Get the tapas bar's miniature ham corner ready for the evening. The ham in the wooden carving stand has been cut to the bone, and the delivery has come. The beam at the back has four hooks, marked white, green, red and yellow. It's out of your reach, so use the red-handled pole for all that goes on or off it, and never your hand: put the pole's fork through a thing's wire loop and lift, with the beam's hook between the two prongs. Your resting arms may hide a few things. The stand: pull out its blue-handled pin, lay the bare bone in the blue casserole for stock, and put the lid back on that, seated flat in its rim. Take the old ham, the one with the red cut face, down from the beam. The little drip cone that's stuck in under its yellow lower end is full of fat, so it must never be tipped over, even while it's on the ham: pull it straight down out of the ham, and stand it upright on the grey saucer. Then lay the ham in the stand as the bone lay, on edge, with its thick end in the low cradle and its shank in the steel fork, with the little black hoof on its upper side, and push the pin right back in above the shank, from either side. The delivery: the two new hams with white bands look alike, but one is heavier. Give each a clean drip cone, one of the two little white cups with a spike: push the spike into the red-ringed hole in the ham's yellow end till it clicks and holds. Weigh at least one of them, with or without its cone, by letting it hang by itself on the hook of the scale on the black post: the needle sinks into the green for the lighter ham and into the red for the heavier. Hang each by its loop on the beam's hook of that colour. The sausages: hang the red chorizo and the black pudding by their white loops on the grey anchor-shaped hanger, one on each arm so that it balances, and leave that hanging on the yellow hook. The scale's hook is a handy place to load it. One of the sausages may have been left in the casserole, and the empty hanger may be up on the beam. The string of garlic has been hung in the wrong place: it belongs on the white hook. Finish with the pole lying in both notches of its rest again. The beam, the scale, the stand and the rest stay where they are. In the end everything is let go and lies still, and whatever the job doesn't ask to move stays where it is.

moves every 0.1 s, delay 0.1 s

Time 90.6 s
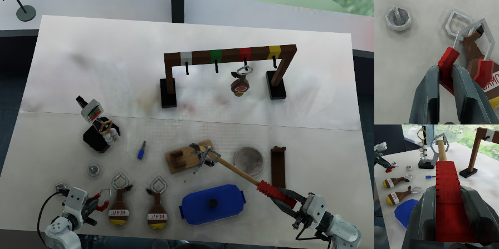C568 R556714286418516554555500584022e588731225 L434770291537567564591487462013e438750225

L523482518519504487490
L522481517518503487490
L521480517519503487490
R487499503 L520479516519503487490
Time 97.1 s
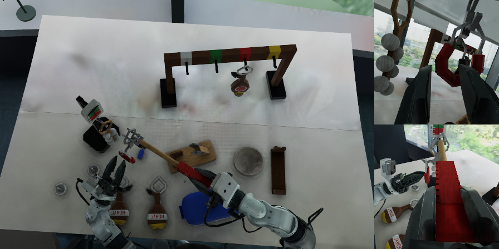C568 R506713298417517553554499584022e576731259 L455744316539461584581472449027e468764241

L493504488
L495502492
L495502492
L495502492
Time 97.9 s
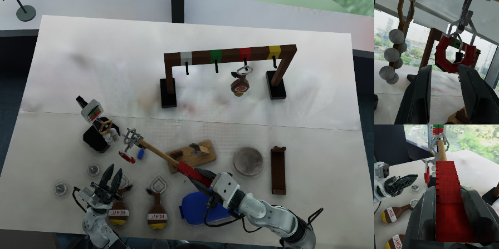C568 R506713298417517553554499584022e576731259 L452746310539461583581472449027e467764238

L496501497
L497501497
L497501498
L497501498
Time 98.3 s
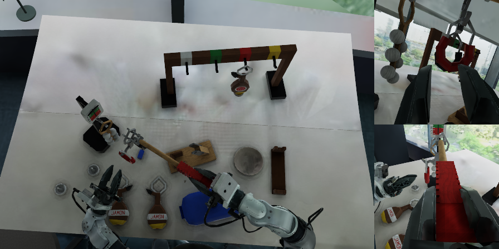C568 R506713298417517553554499584022e576731259 L452747310539460583581472449027e467764238

L498501498
L498501499
hold
hold
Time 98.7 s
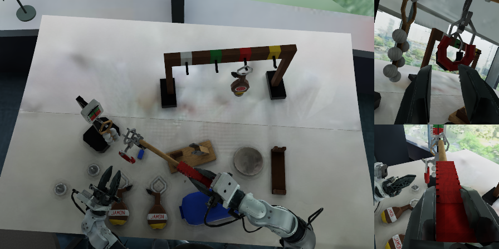C568 R506713298417517553554499584022e576731258 L451747309538460584582472450027e467764237

hold
R512502505500505500490 L497503498501504506511
R524503510500509500490 L495506496501507513511
R535504513500513500490 L495507497501508516506
R538501515502514501490 L499506498502508516500
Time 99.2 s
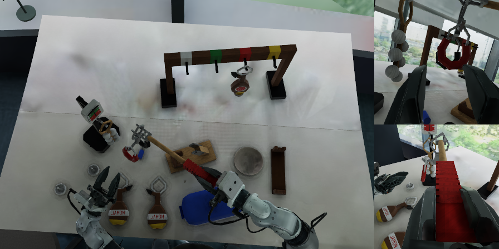C568 R511715300421518559560501580022e578731255 L450748308546463581581480445037e463763238

R533500512502512501490 L500504499502506513500
R533498513503512500490 L501504500502506514500e479493497
R535499513502513500490 L503503500502507515500e476491497
R534501513502513500490 L503501500502507513500
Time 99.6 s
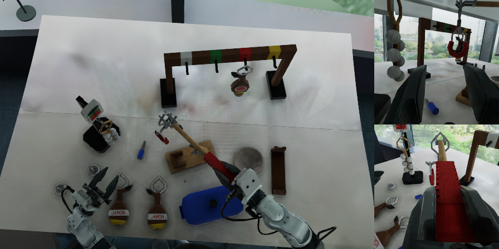C568 R524717305432517571572501569022e582733248 L449749307558470576579497438038e456761239

R535501514502513500490 L504502500502507512500
R537500515502514499490 L503502499502507513500
R535500514501513499490 L502501499502506513500e482490501
R536501514501513500490 L502501499502506514500e481489500
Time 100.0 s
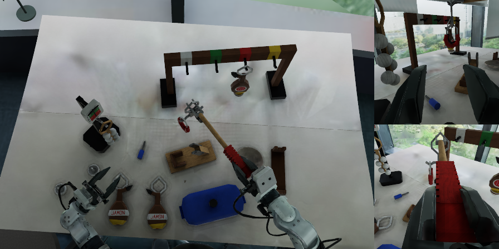C568 R536718309444517581583501556022e584734242 L451749307569478568571511431038e450759240

R537502514501514500490 L503500499503507514500
R536501514502513499490 L503501500503507512500
R535501513502513499490 L504500500504507512500
R537501514502514499490 L506500499504507514500e486488503
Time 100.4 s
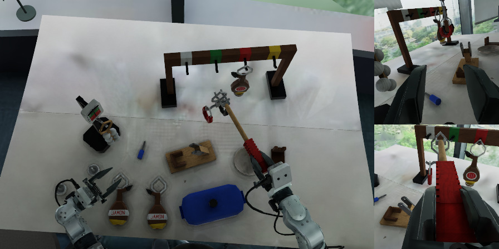C568 R549720314458517589591501542022e584735239 L453750306578486561562524425038e445755241

R535501513501513499490 L505500499504507513500e485488501
R535501513501513500490 L506498499504507512500
R537502513501514500490 L507499499505507511500
R535502512501513499490 L506498499505507512500
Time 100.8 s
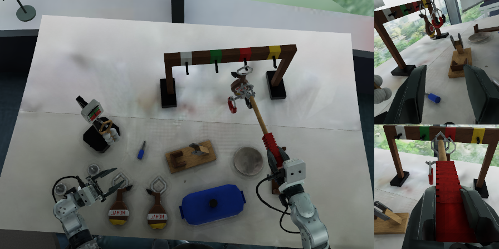C568 R562721318473517595596501527022e584735238 L455750305585496552550537421038e441752242

R535501514501513499490 L507500499505508515500
R535501517501513499490 L508500498506510517500e487484506
R523500523501509499490 L509500498507511518500
R509500526501504498490 L510500498507511517500
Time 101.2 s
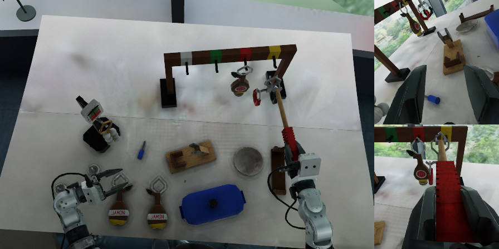C568 R574722324489516598599502511022e584735239 L459750304591510541531550419038e439748245

R500500525 L510502498507511517500
R497501522 L508502497508511517500
R497500519 L507503497508511517500
R496499518 L506504497507511517500
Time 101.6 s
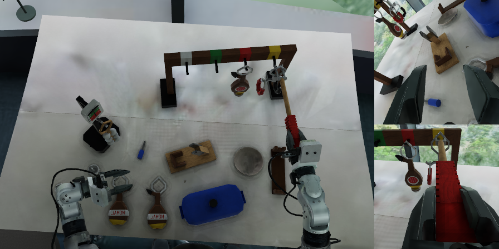C568 R576723333491516598600502509022e582734246 L463752302592526528507561421038e436743247

R497499516 L506505498507511518500
R497499514 L504506498507511518500
R498501508 L503507498507512519500
R497502503 L502507498507512519500
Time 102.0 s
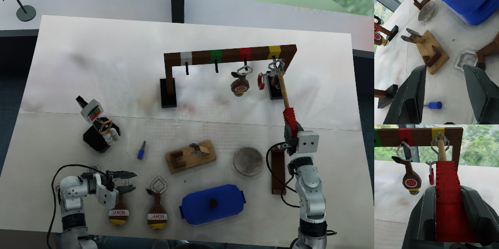C568 R576724338491517598600502508022e581733250 L467754301589543517481567428038e435739251

R497499500 L501509498506511518500
R497498499 L499509498506511518500
R497498499 L498508498507511519500
R497498499 L497509498506512519500
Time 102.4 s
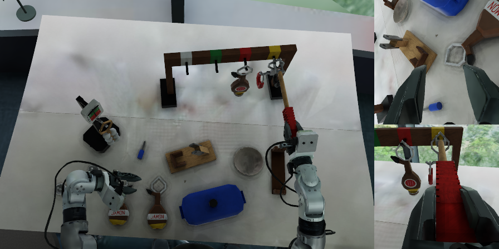C568 R576725339492516598600501508022e580733251 L468758299579561507456565438038e435735254

R497498499 L496509499506512518500
R497497499 L495509500506512518500
R497498499 L492511500505511519500
R499498499 L491510500505511519500
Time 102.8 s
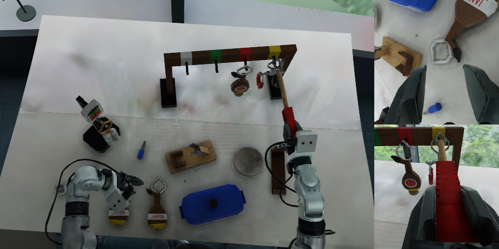C568 R575725339491516598600501509022e580733251 L468763297565576499433556451038e435732257

R500496500 L489509500505511519500
R500497500 L487509500504511519500
R500498500 L486508501504511519500
R500498500 L485508501504511520500
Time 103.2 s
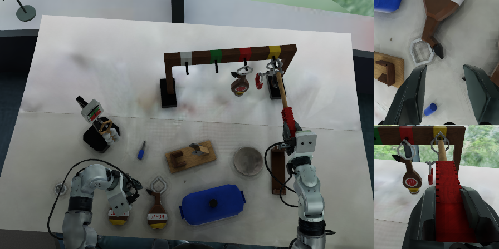C568 R575725339491517598600500509022e580733251 L465768296545589493415541466038e436729259

R501498500 L482508501503512520500
L481507501503512519500
L479505501503511517500
L479503500503509514500
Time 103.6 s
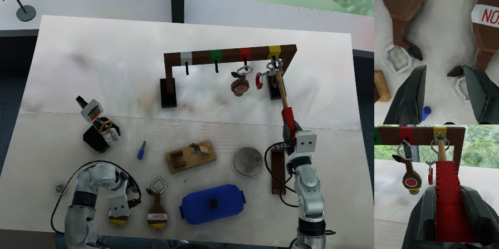C568 R575725338491516598600500509022e580733251 L460772295522597490404520483038e437727262

L482499502503508511500
L488497504503504507500e499488503
L490496504502502505500e499487502
L488496502502501505500
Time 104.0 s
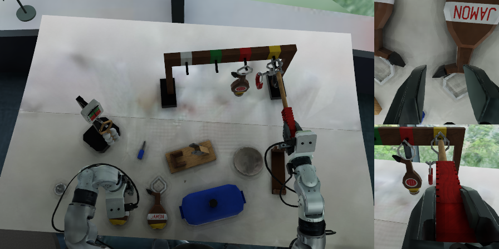C568 R575725338491516598600500509022e580733251 L455773294509599490401509493038e437725262

L489497502501502504500
L489495503502502505500
L490494504503502505500
L492494504503501504500e499488501
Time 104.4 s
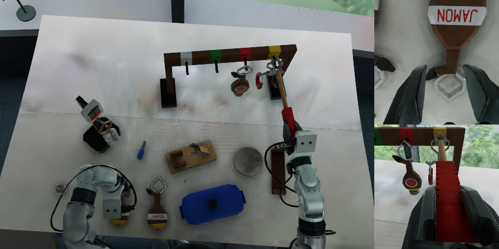C568 R575724338491516598600500509022e580733251 L452773293503599489400503498038e437722263

L494494506503500502500e499489501
L495496505
L498498504
L499496506503498499500
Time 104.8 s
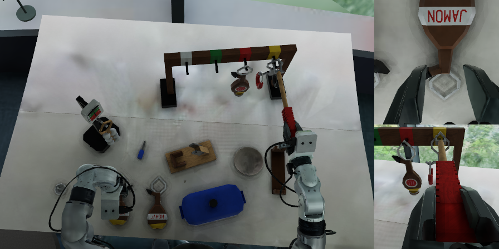C568 R575724339491516598600500509022e580733251 L451773293500599489400500500038e437720263

L499496506503498500500
L499496506503498500500
L499496505502498500500
L499496504
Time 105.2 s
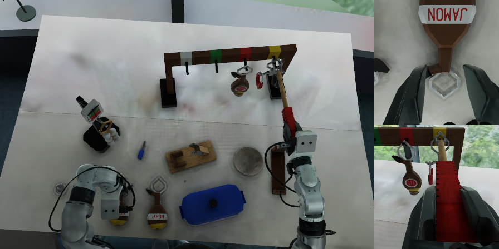C568 R575724339491516598600500509022e580733251 L450772293500600490400500500038e437720263

L499497503
L501499501
hold
hold
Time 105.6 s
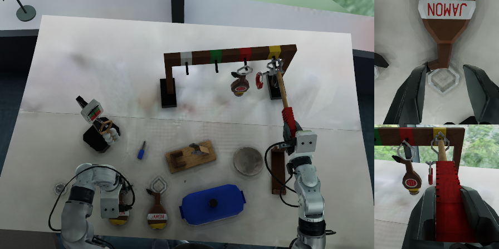C568 R575724339491516598600500509022e580733251 L450772294501600491400500498038e437720263

hold
R499501500 L499509499
L498517498
R498502500500500501490 L497520498
R498503499 L497518500
R498504499 L498517500
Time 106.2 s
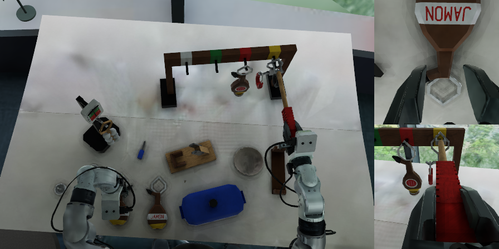C568 R575724339491516598600500510022e580733251 L450777293501600490400501498038e437723263

R498505499 L498516500e501506499
R498506500 L498515500e500503499
R498507500 L497516499
R499509500 L497511498
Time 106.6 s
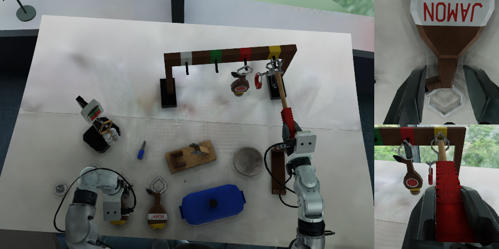C568 R575725338490516598600501510022e580734250 L450782293502600492400501498038e438726262

R499512500 L498506498
R498509500 L498502499500500501470
R498507500 L498501499500500501470
R498506500 L499501499500500500484
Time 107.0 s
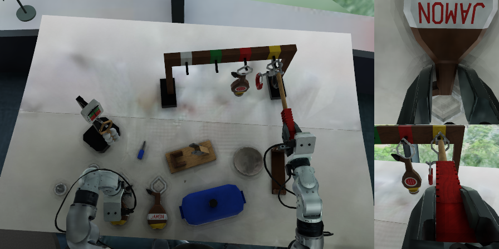C568 R575727338491515598600501509022e580735250 L450784293501600492400501498022e438727262

R498505500 L499501499500500500490
R498506500 L499501499500500501490
R498506500 L499501499500500501490
R499505500 L499501498
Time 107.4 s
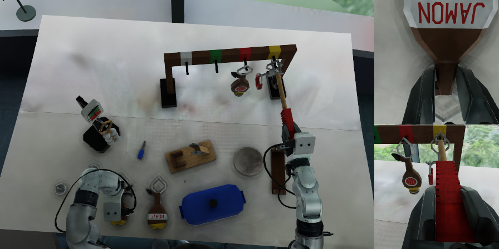C568 R575727338491515598600501509022e580735250 L450784293501600492400501499019e438727262

R499503500 L499501498
L499501498
hold
hold
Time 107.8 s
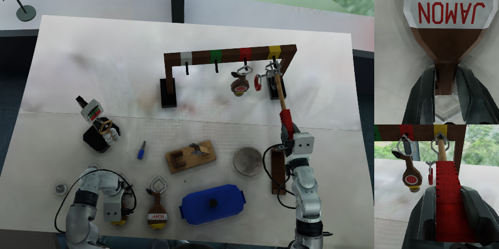C568 R574728338491516598600501509022e580735250 L450784293501600492400501498019e437727262

hold
L500493499
L500487499
L502483500
L504485503
L503487502
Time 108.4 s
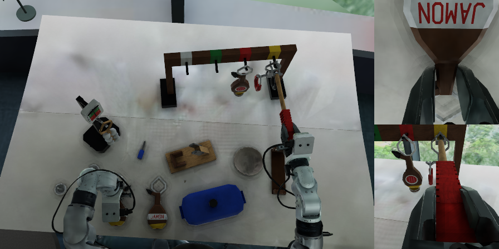C568 R574728338491516598600501509022e580736250 L449781292499600491400499498019e437724262

L503488503e499487501
L503488503e499486501
L503489502
L503491500
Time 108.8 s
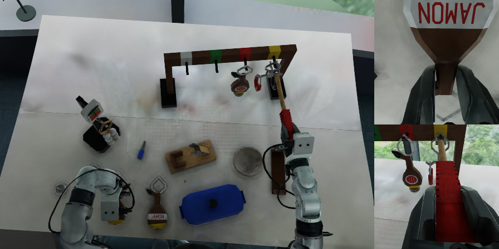C568 R574728338491516598600501509022e580736250 L449777293499600491400499498019e436721262

L503490502
L502492503
L503494503
L502496503
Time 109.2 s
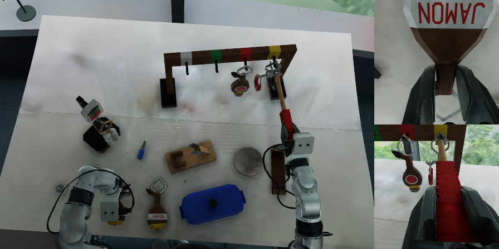C568 R574728338491516598600501509022e580736250 L449776292500600491400499498019e436719262

L502496504
L502496504
L502496504
L502497503
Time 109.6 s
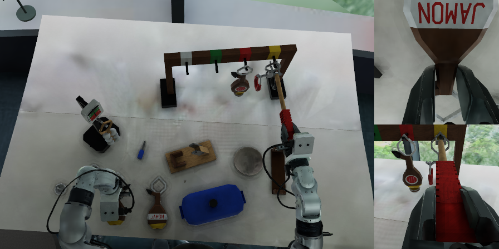C568 R574728338491516598600501509022e580736250 L449775292500600491400499498019e436719262

L501498502
hold
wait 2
R500505499
R500510499
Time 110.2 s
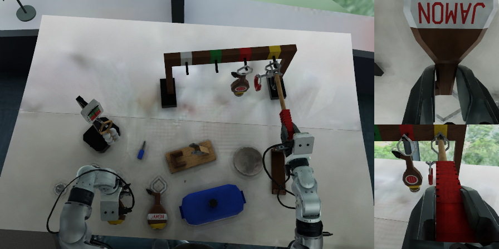C568 R574728338491516598600501509022e580736249 L449775293500600492400500499019e436719262

R500512499500501500490
R500513499
R500510499
R500505500
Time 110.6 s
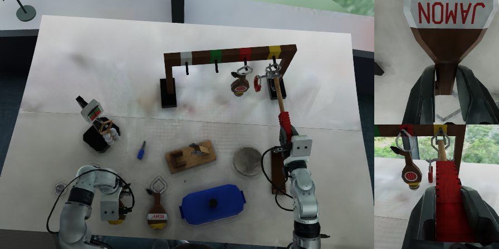C568 R574732338491515598600501509022e579738248 L450775293500600492400500499019e436719262

R500503497
R501505494
R501505492
R502503491
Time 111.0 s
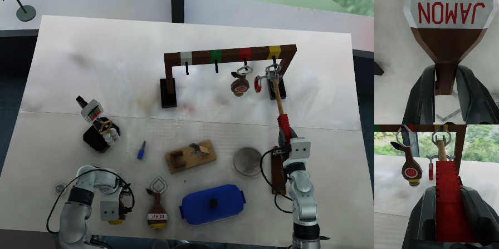C568 R574734337491516598600500509022e579739246 L450775293500600492400500499019e436719262

R502502486
R503501481
R497499475499498500490
R492497470499496500490
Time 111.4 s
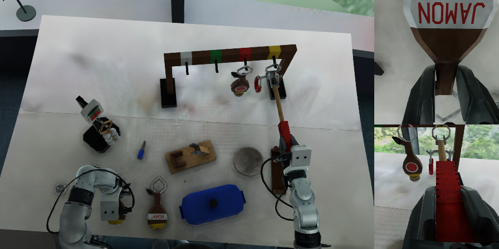C568 R574735331491516598600500509022e580740241 L450775293500600492400500499019e436719262

R478496473500493500490
R468495478500491501490
R463496481500489501490
R463501481498489501490
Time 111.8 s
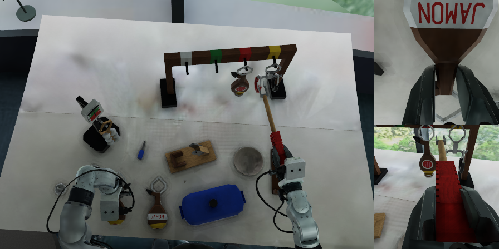C568 R566733323482515597598499518022e581741235 L450775293500600492400500499019e436719262

R463503481498489501490
R462502481498488501490
R474505486498492500490
R473506486497492500490
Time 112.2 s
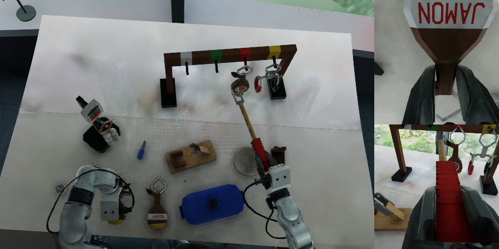C568 R553731317469514594595499531022e581742234 L450775293500600492400500499019e436719262

R470507484497491500490
R462506481496489501490
R474505486497492501490
R473506486497492500490
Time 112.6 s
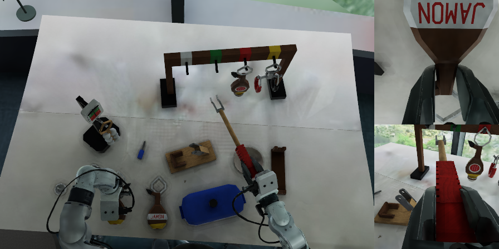C568 R542731312459514590591499542022e580743234 L450775293500600492400500499019e436719262

R470506485497491500490
R462506481496488500490
R473507486496492500490
R473508486496492500490
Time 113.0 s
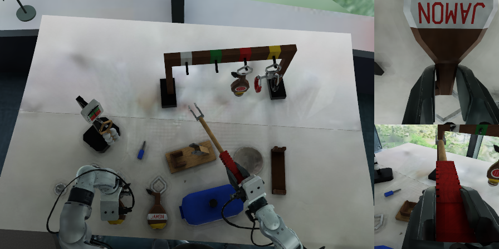C568 R531730307449514585586498551022e579744237 L450775293500600492400500499019e436719262

R469507485496491500490e498499509
R462506481496488500490e496499513
R473507486496492500490
R473507486496492501490
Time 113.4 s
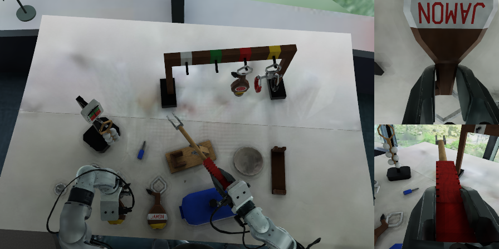C568 R520729303440514579579498561022e578743241 L449775293500600492400500499019e436719262

R469507484496491500490
R462507480496488499490
R474509486496492499490
R474510487496492499490
